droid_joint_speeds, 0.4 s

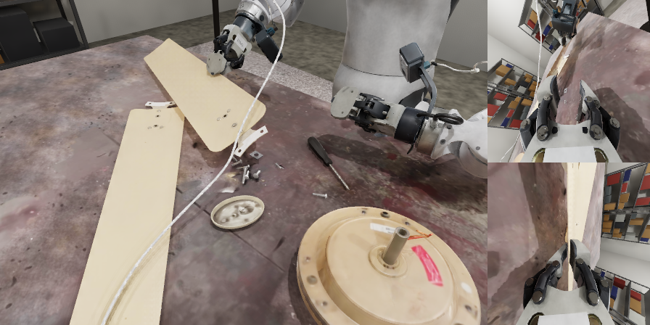R joints -105 -57 75 -136 -116 -39 50, 408 -180 89, 82 16 -55, 57 -18 80, 3. L joints 92 -49 -65 -95 119 -24 56, 336 101 97, 17 -98 -4, -71 -9 -70, 38. Camera 806 355 384, -51 -57 -65, -74 67 0

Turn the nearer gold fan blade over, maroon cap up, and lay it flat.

[-0.39, 0.72, 0.85, -0.07, 0.85, -0.25, -0.61, 1.00, -0.09, -0.15, 0.10, 0.03, 0.07, -0.02, -0.11, 0.70]
